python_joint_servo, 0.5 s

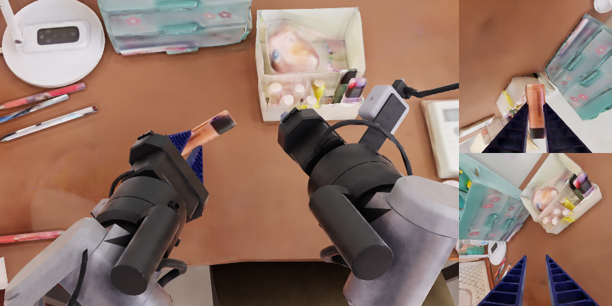R joints -33 -43 45 -134 -7 82 27, 422 -99 189, 76 12 -64, -44 -62 -65, 28. L joints -22 31 -41 -120 2 62 -83, 433 36 133, 71 -28 -64, 69 47 55, 22. Camera 141 16 873, 34 -4 -94, -11 -99 0
right.servo_j([-0.581, -0.759, 0.785, -2.340, -0.120, 1.427, 0.474])
right.gripper.move(0.028)
left.servo_j([-0.378, 0.539, -0.718, -2.088, 0.029, 1.074, -1.452])
left.gripper.move(0.022)

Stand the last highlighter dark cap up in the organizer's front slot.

right.servo_j([-0.511, -0.589, 0.717, -2.413, -0.094, 1.520, 0.628])
left.servo_j([-0.287, 0.491, -0.787, -2.000, -0.311, 0.745, -1.421])
left.gripper.move(0.011)
